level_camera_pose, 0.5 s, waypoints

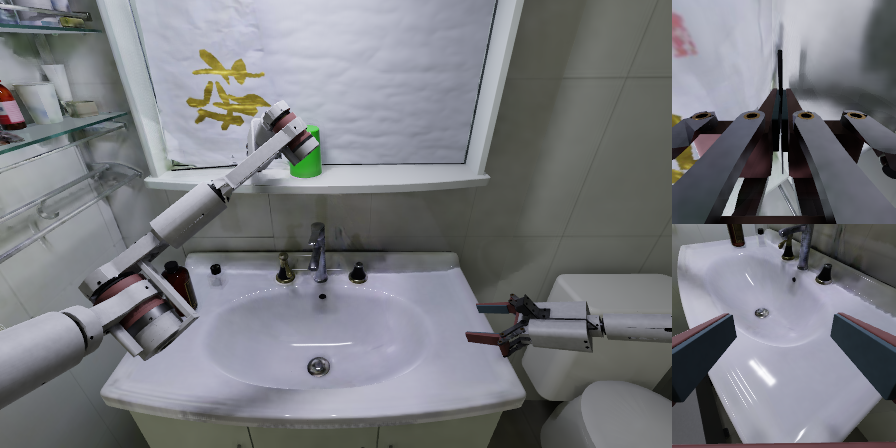R 272 499 463, -73 47 49, 55 -3 84, 78. L -220 273 782, -38 54 75, 6 83 -56, 2. Base. Head 0 30. Camera 643, -1 50 87, 100 1 0
R568625366427547549555497584078 L445568445462554575506583444002 B500500500 E500500

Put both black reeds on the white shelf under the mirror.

R568625366427547549554497584078 L445569446462554575506583444018
